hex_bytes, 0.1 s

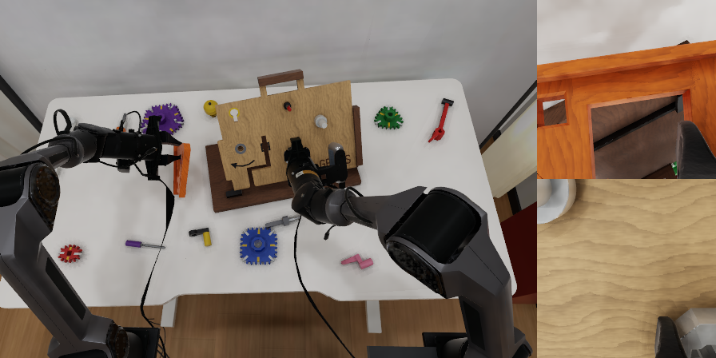R 16 756 395, -14 64 75, 12 77 -63, 34. L -264 766 429, 54 78 32, 3 -40 92, 23. Camera 873, -5 91 41, 100 6 0

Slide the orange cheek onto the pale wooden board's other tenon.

800800800800800800FFF7DC80384081D76674FFFF
